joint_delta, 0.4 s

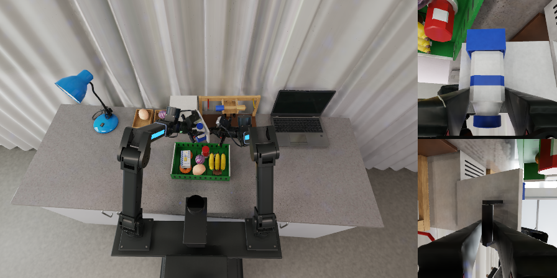R joints 5 134 72 24 -58 -35, 480 -59 136, 33 88 -34, -94 35 -1, 14. L joints -16 128 82 -5 40 39, 472 2 152, 29 -75 -60, 93 36 0, 40. Camera -133 -39 1094, 50 0 -86, 0 -100 0

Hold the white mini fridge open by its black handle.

R500502508483491488486 L499470484483478504460
